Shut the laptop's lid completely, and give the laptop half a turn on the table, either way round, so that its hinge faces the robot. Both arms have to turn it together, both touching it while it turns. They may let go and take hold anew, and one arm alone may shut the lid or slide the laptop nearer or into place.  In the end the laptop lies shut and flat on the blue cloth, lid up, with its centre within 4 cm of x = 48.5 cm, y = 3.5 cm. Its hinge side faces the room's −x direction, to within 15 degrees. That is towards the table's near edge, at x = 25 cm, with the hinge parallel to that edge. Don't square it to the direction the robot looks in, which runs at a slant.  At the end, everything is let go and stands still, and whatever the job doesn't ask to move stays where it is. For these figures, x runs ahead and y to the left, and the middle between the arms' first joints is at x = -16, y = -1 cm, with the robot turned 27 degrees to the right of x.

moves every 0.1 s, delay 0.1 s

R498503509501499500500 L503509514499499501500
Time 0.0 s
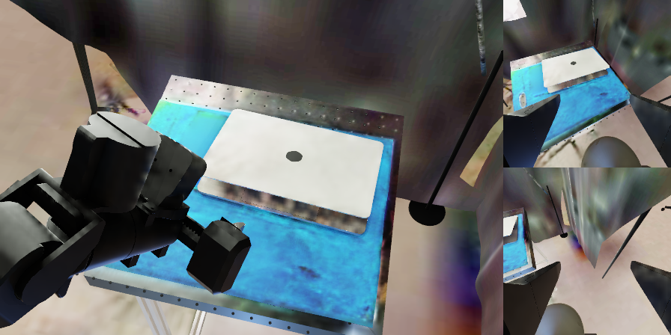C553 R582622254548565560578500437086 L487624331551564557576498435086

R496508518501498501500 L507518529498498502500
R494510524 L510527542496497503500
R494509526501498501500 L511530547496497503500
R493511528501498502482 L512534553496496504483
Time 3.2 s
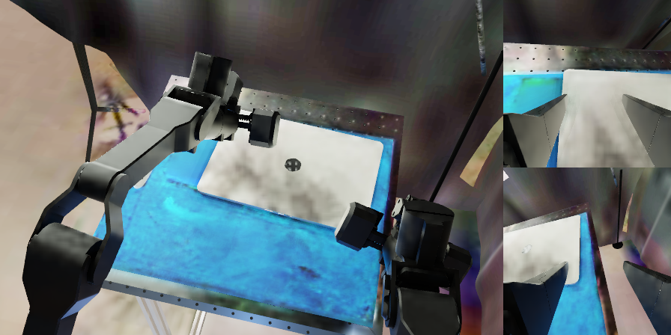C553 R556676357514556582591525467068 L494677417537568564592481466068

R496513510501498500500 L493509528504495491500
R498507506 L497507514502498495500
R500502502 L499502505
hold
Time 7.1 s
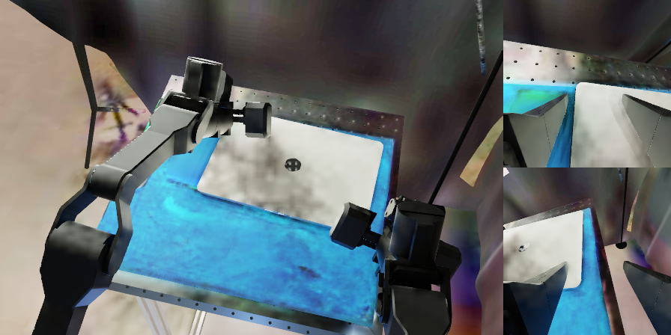C553 R555679359512555583592526469068 L494685423539564566592475469068

R502499500 L509503497
R502500500500501500500 L511500497
L512499496
L515499496
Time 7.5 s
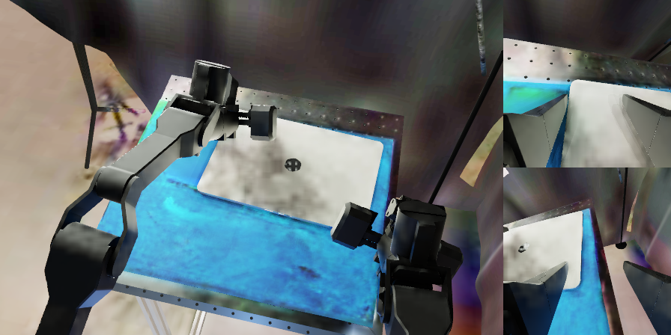C553 R555679359513555583591526469068 L495686423537564567593477471070

R501499500 L517500492499501499500
R502499500 L519499488497502499500
R501500500 L520499485496503500500
L521499483496503501500
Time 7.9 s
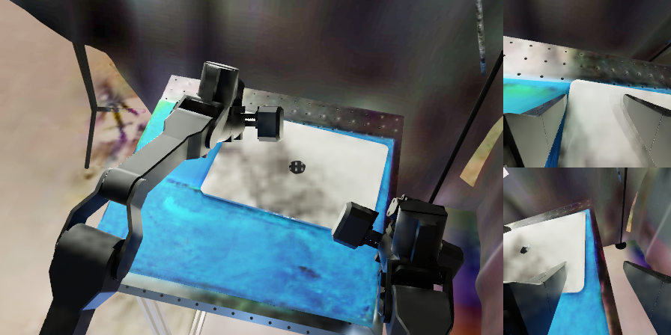C553 R556679359513555583591526469068 L499686421536566566593477472070

L521499483496503500500
R502500499 L521500482496503500500
L523500481496503500500
L523500481496503500500
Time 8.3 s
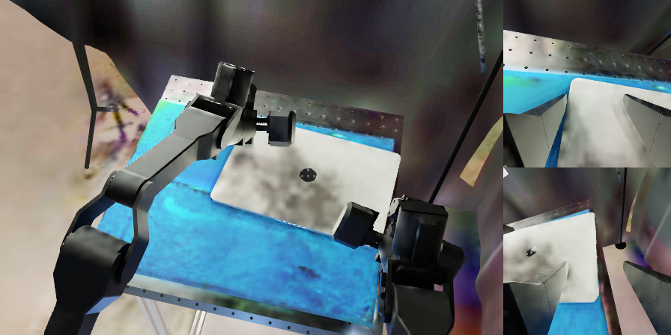C553 R556679359513555583591526468068 L504685415536569563593477472070

L518500487497503499500
L511499493
L506499496
L506500497
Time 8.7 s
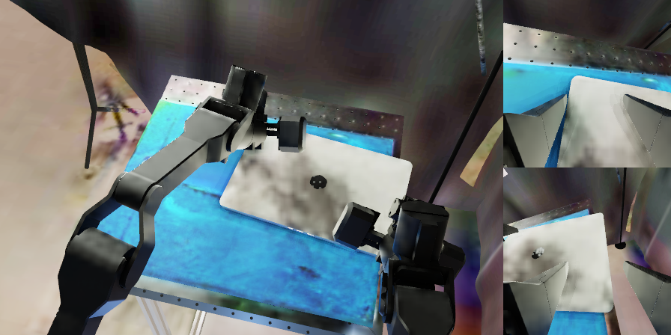C553 R556679359513555583591526468068 L507685413537570561593476471070

L507500497
L506500497
L506500497
L504500497
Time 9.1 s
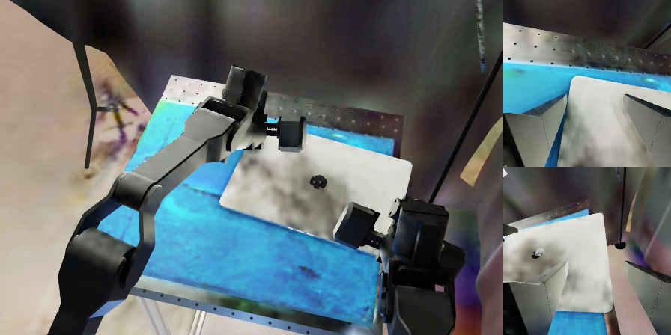C553 R556679359513555583591526468068 L507685413537570561593476471070

L505500497
L505500497
R499498501 L506500497
L505501497
L505500497
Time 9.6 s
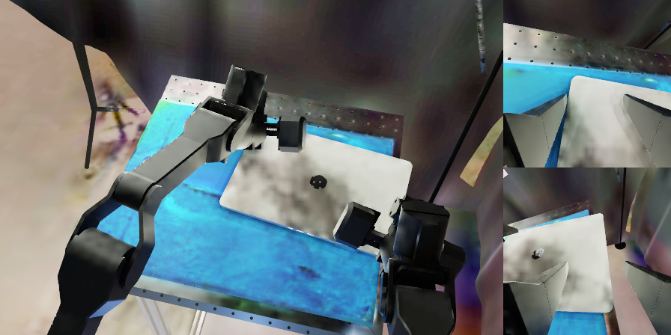C553 R556679359513555583591526468068 L507685413537570561593476471070

L505500497
L505500497
R498508498498502502500 L500502503502503500500
R494516497495504503500 L496503509504506499500
R495518498496503502500 L498503506502505499500
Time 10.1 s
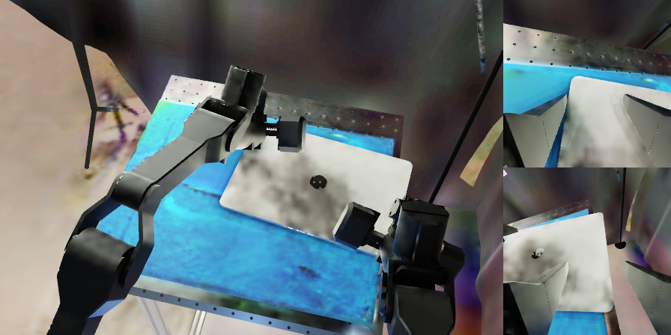C553 R556681359514557581590527466068 L508685414541568561591475467069

R496512501 L498503503
R496507502 L498500502
R495503502 L499498501
R492501502501501499500 L502500499
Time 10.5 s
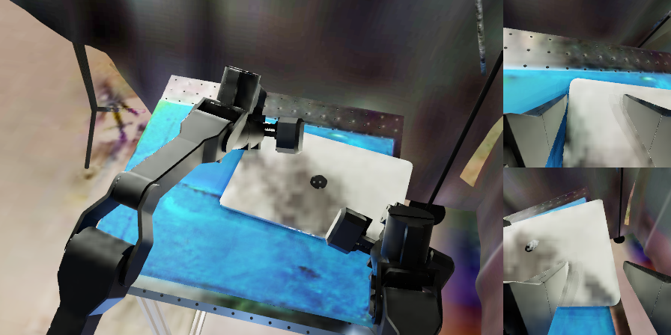C553 R553685359514558580590527465068 L508686414542568560590475465069

R489500503 L505500498
R489501503 L512498496
R486499504501500500500 L514499495
R486499501500501501500 L515499494501502499500
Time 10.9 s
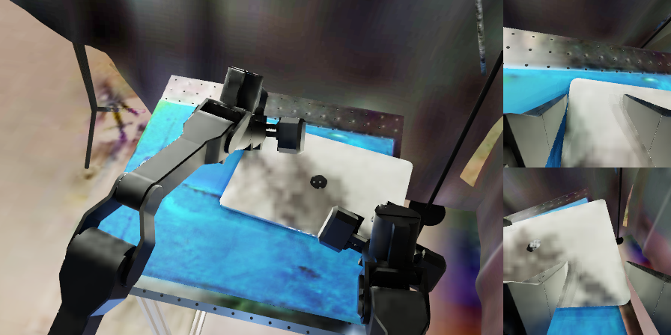C553 R552685360519557580589525462070 L508686414539569561592477468070

R487499498499501502500 L515498494502504499500
R486499495497501503500 L516498493501506499500
R487500492495502503500 L517499492501507499500
R486500489493503504500 L519497492502509498500
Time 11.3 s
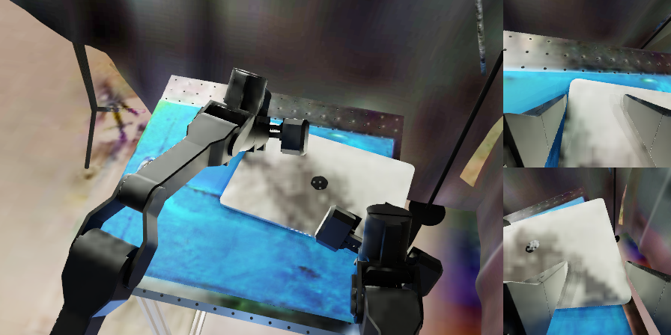C553 R551685357522561576586524456070 L510686414541567562591478464071

R485499487492504505500 L520497491502511498500
R483500484494506505500 L523498490503513498500
R482500483497508504500 L525496490503513498500
R482499482500511503500 L525499488503514498500
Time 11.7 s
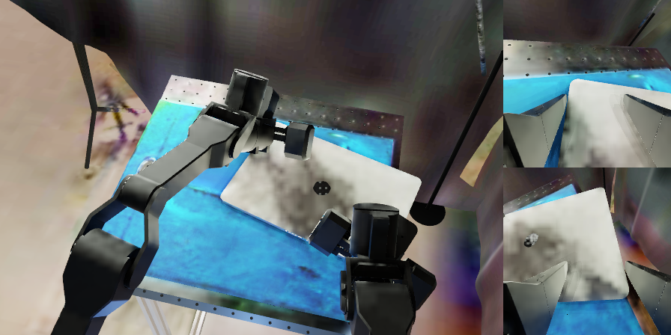C553 R548685350527568568580524445070 L515686413550564558585478452071

R480498482503512502500 L526498486503515497500
R480496482505511507500 L525498486503513497500
R481494482507510513500 L526498486503510498500
R481493483507508518500 L526499486502508498500
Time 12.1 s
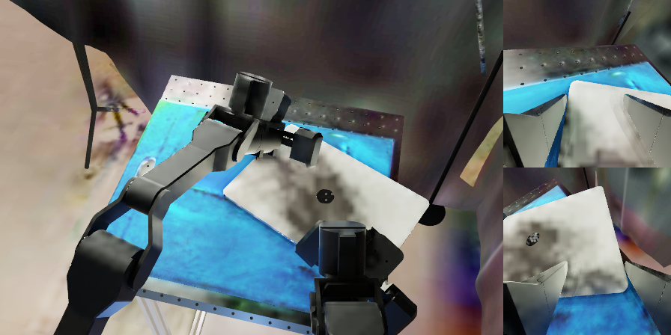C553 R543685342534567566566532433070 L521685410560560554577478440071

R482494483507507519500 L526499486501506498500
R479494483507506519500 L526498485501506498500
R478495483506505519500 L526499485501506498500
R477495484505504518500 L525500484500506498500
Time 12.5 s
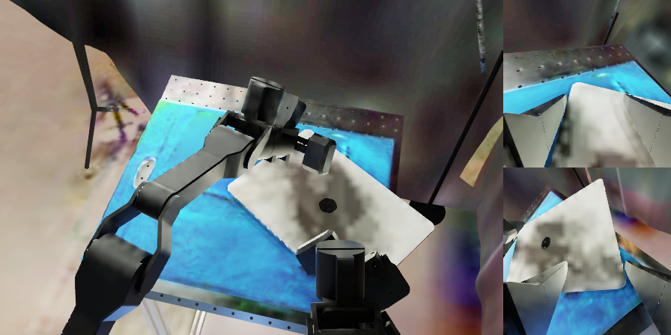C553 R537683335527568568548552429070 L528685408563557552573478435070

R500500500500500500500 L500500500500500500500
R500500500500500500500 L500500500500500500500
R496498499 L504500497
R495500499502501504500 L506499496500502499505
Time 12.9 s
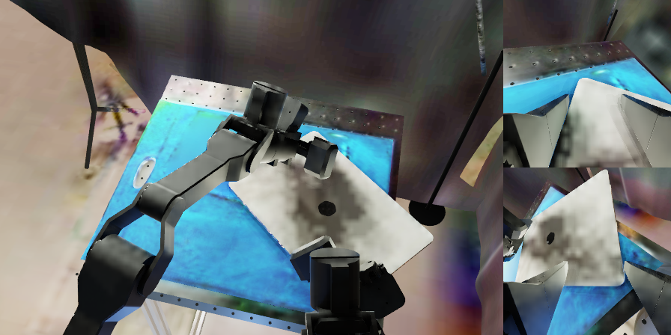C553 R535682333523568570542558430069 L529687407564558551573477435072

R496498501 L503500498
R496500500 L503500498
R497500500 L502501498
R497499500 L502501498
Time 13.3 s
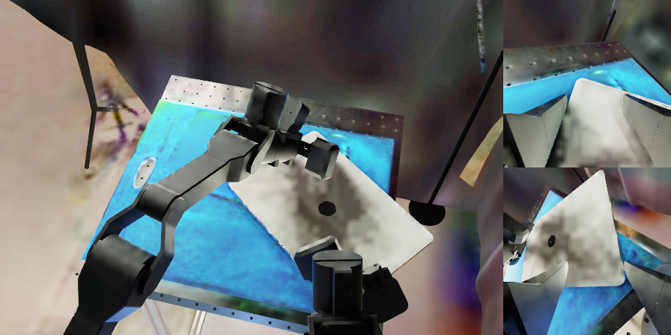C553 R535682333523568570542558430069 L529687407564557551573477435070

R506500504499497496500 L503498503502502497500
R515502509499495491500 L503495508505503494500
R511501509499496493500 L504495504503502495500
R504499507500499497500 L505498498
R500500500500500500500 L500500500
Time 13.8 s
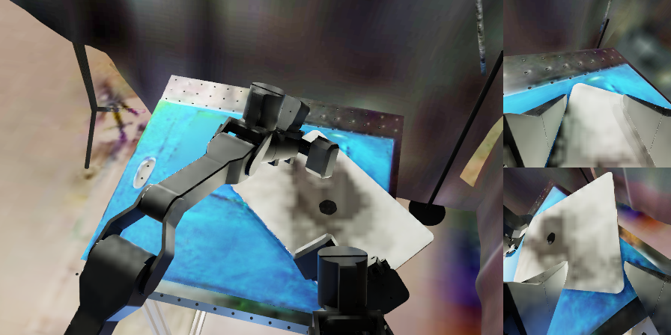C553 R536685335524569569551552431068 L530686408568552552570476433070

R500500500 L500500500
hold
R502498501
hold
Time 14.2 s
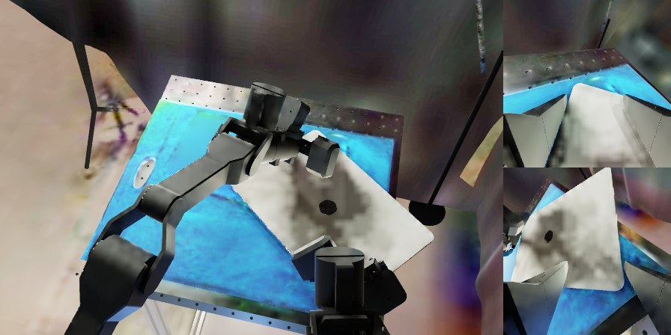C553 R536684335523569569551552431069 L530686408568552552570475433070

hold
R509499502501502499500 L499499503502500499500
R515496504503503499500 L497499506503500498500
R510496505502502499500 L500500503
R503497504 L503499498
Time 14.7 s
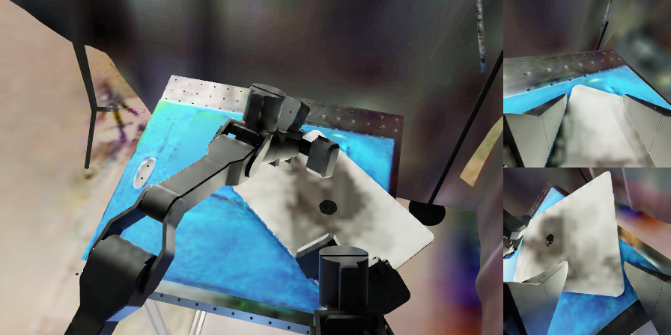C553 R538682337524566571549554432069 L531686409570549552568475431070

R497500503 L505499496499499501500
R496501503 L507500494
R494500501500501501500 L508499493499501501500
R494499499501501503500 L509499492
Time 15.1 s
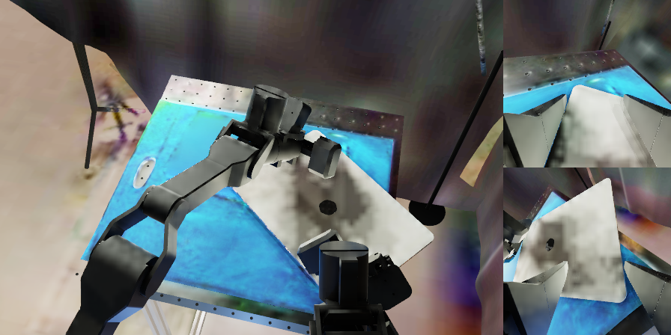C553 R538683337527567569549552430069 L531686409567551554571477433071

R492499496501501505500 L510497491
R490498494501501505500 L510497491499503500500
R489499492502501507500 L511497490498503500500
R486497492502501508500 L511496490499503500500
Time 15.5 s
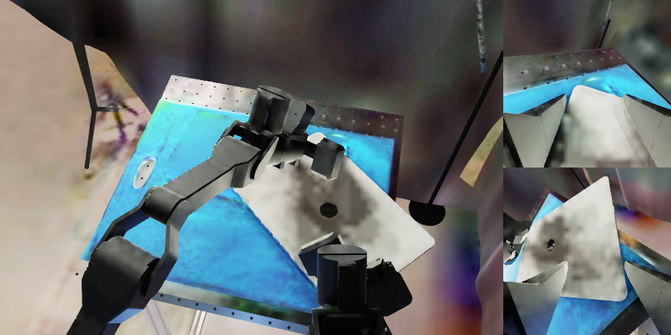C553 R537682334526568569543556429070 L533686407567552552570477433072

R483497491502501510500 L512498488499504501500
R481496490503501511500 L513498486498504501500
R481496488503501512500 L512499486498504501500
R480497488502501512500 L513500484498504501500
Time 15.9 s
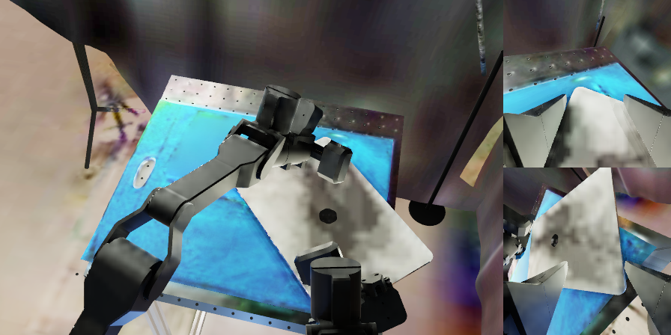C553 R531682330518569571533563430070 L536684403568554550568477431071

R489499489501500507500 L503502496500503499500
R501501489 L493501509502501497500
R517493493502492493500 L481493510499498498500
R528484495504485485500 L473485505495494500500
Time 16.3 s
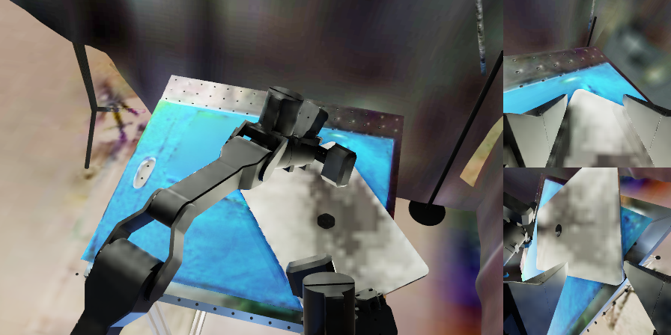C553 R528680326511568573532567433069 L537684402572552546565474428069

R539482503505478478500 L462481498486484502500
R543483509505476476500 L456485493477475504500
R543489519505474474500 L452494486472470504500
R544494526506474474500 L452497482471469504500
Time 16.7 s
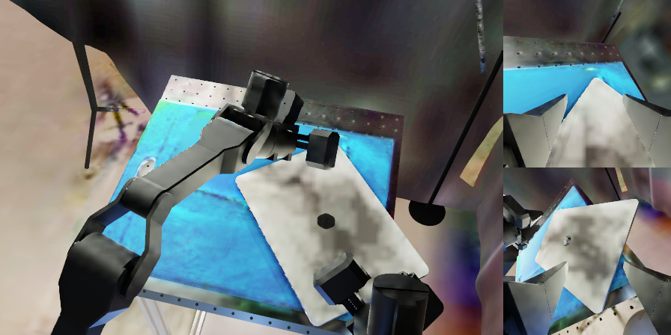C553 R544674330504560580570555455069 L522677398555569548583463458069

R539500532506473474500 L452501479471469504500
R537502536506473473500 L453503477472469504500
R530506536504480480500 L459506476474471504500
R525508535502487487500 L464507476476473504500
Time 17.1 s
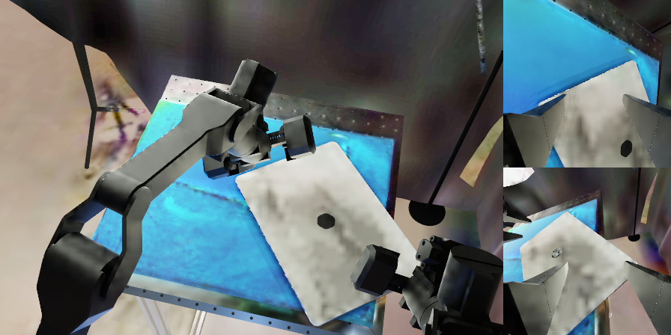C553 R557675342493555584594532487069 L506678389534586537592462505069

R517508530501494494500 L472508479479477504500
R514508526 L479508481483481503500
R509505514 L487504490491489501500
R504502504 L493501499498496501500
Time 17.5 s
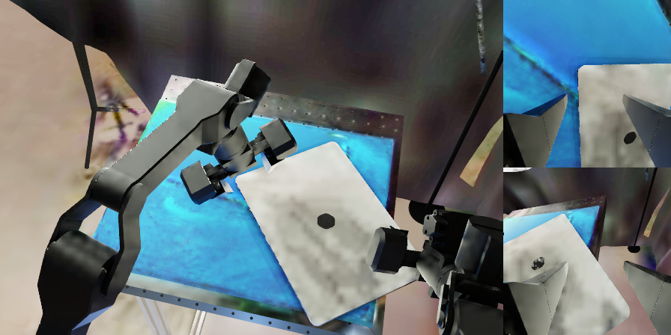C553 R563679354490554583597525496069 L497681379520596519587474542069

R504501499 L497499503
R503501500 L497499503
R503500500 L496499503
L496500503
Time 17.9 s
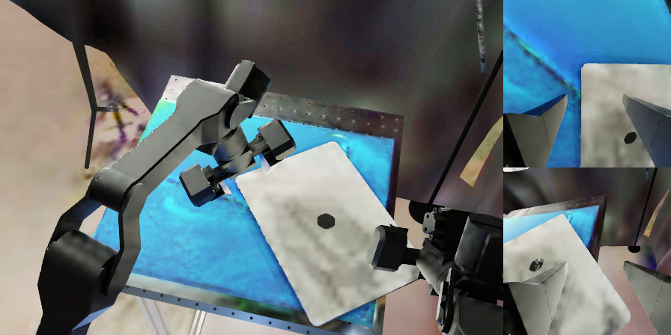C553 R563679354490554583597525496069 L497681380519596520587474541069

R502500499 L497499503
L499499501
hold
hold
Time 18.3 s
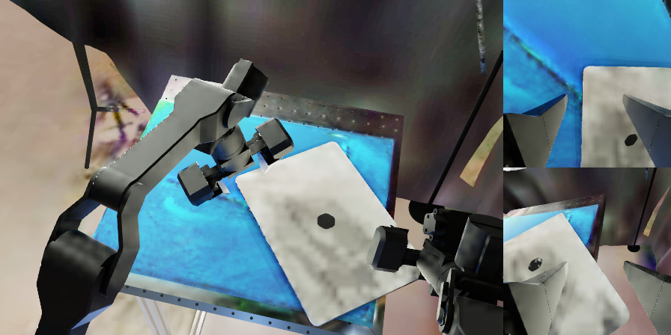C553 R563679354490554583597525495069 L496680380519596520587474542069

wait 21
R501509500498500501500 L505507506503500501500
R502517500497500501500 L510514512506501503500
R500515499497500500500 L509515511505501502500
R497512499 L506511505
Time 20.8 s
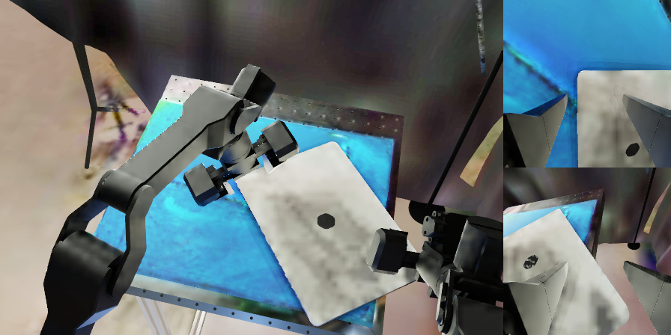C553 R563684354490557581596526494069 L499685383517595526588474539069

R495506498497499500500 L504504503502499501500
R493503498497499500500 L505501503503498502500
R492501498497499500500 L506499503503498501500
R493501498 L505499502503499501500
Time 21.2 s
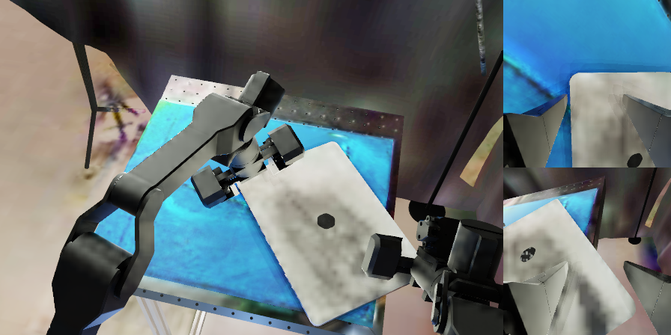C553 R561686353489560579596526494069 L501686384515595529588474539069

R493499499498500500500 L504499501
R492498500 L505499501502500500500
R494498499498500500500 L504498502503500500500
R494500497497499500500 L505498502503501500500
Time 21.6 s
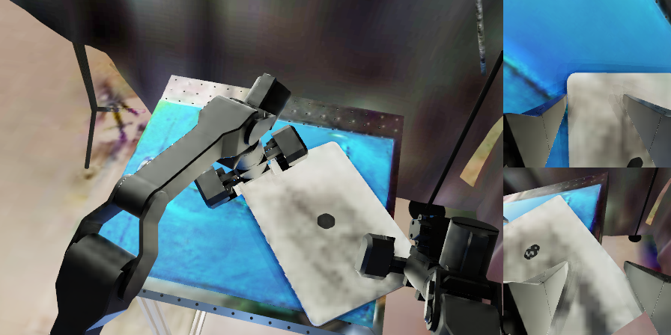C553 R559686353489562578597525493069 L501686384513594531589475539070

R491499495496498500500 L504498503503503500500
R491499493496498500500 L503498504502504500500
R487501490494497501500 L504498505503506501500
R487501488492497501500 L503497506503507501500
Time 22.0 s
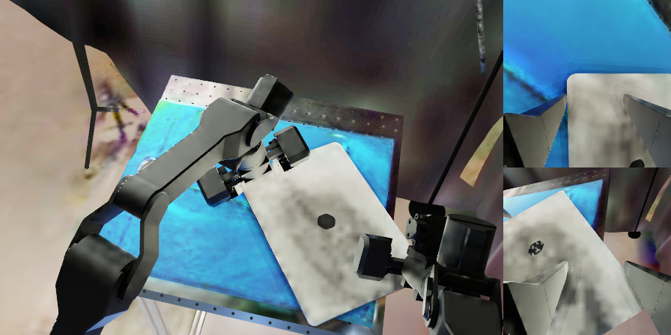C553 R557685350489566574597524493069 L502686386513594533591475535070

R482500485491495501500 L504498507504508501500
R480503482490495501500 L505498507505510501500
R477503480489494501500 L506497509506512501500
R474503478489493501500 L509498509507514501500
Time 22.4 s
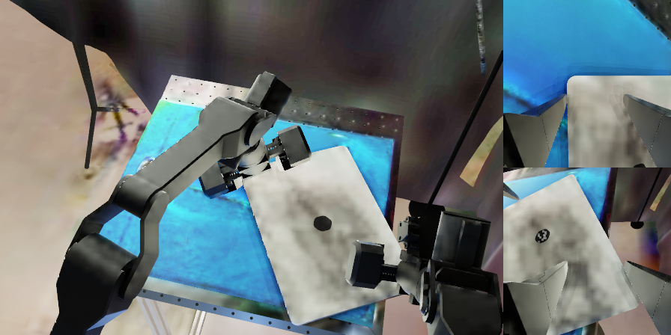C553 R552684344485575565597524495070 L503686389516592536595476521070

R472501479492496501500 L511497510507515500500
R471503479494498501500 L513497508507515500500
R470502482495505501500 L515496507508516500500
R500500500500500500500 L500500500500500500500
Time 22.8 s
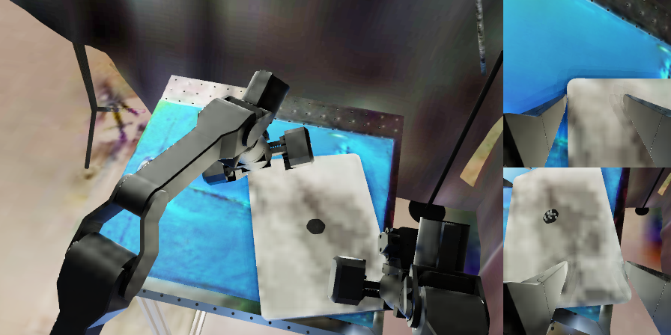C553 R546686336485581557597523493068 L506685393523589541597476499070

R500500500500500500500 L500500500500500500500
R505499508
R503502502 L502498502502503500500
R501499502
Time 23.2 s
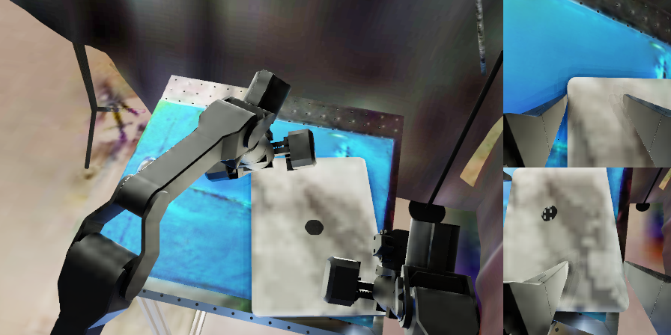C553 R544686337484581557597524493068 L507685393523588541597475498070

hold
hold
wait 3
R503501496501497500500 L498499500
R504500493502493501500 L497500499498500500500
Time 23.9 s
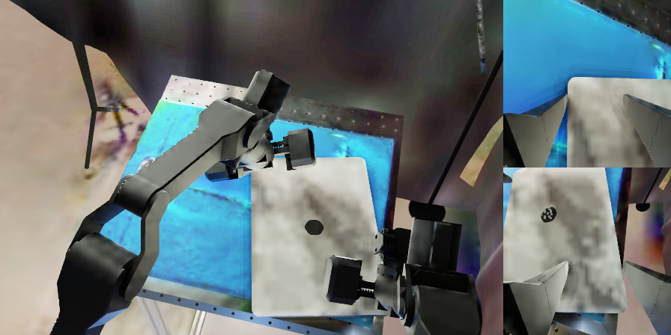C553 R544686337483581557597524494068 L507685392524588541597475498070

R501502494501495501500 L500501499
R497500498 L503500499500499499500
R492499501 L505501499
R492500501 L506501499
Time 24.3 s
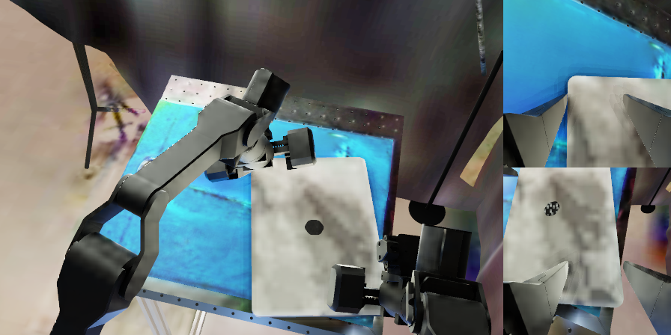C553 R543686336480580557597525499068 L506685392523588540597475500070

R494499499499501500500 L507499499502502500500
R493501497498503500500 L508499499502503500500
R491499497498504500500 L507501500502505500500
R489499496498505501500 L508500501502506500500
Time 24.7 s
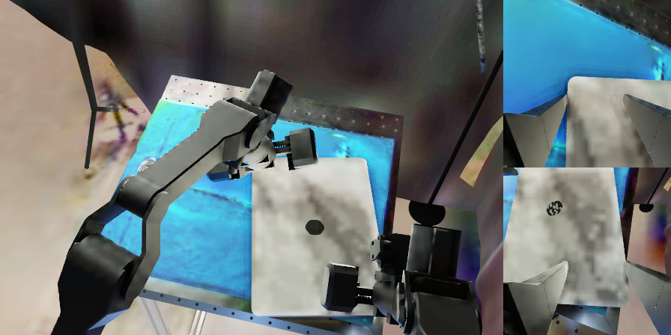C553 R543686335484581557597524494069 L507685393523588542597475497070

R485500494497507501500 L509499502503508500500
R482500493497508502500 L511499503504510500500
R477500492497510502500 L513500502505512499500
R474499491497512502500 L515498502505514499500
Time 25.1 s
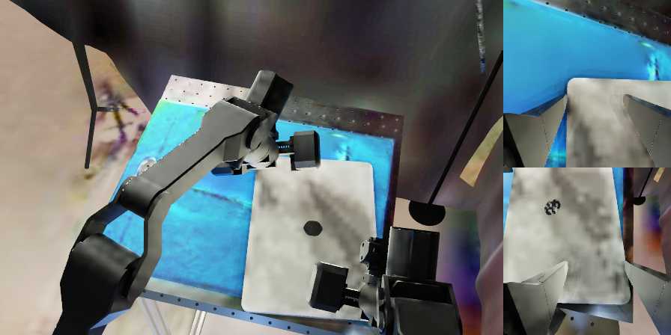C553 R538685332490583555595524481070 L510685394529586543596476485070

R470500491497516503500 L519499501506517499500
R468498491498518503500 L522499500507519498500
R468499491500520502500 L525500497507520498500
R467498492502521501500 L527500494507521498500
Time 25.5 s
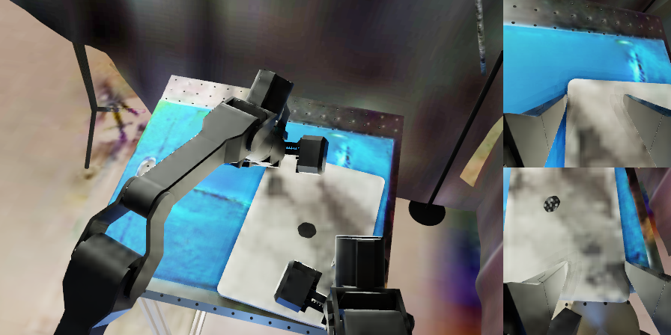C553 R527685328503585553587524457070 L517684396541581542589476461070

R468497493505523502500 L528499491508521497500
R469496494507524503500 L529500487507522496500
R469494494507521513500 L530502484505520496500
R471493494506518521500 L532501481504517497500
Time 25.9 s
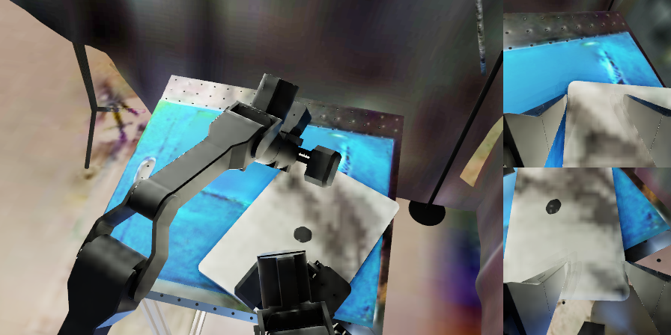C553 R515685325518581556568531434070 L526684393556575536573477436071

R473492496505514524500 L531501478502512498500
R474492497504511522500 L529503477500508499500
R500500500500500500500 L500500500500500500500
R500500500500500500500 L500500500500500500500
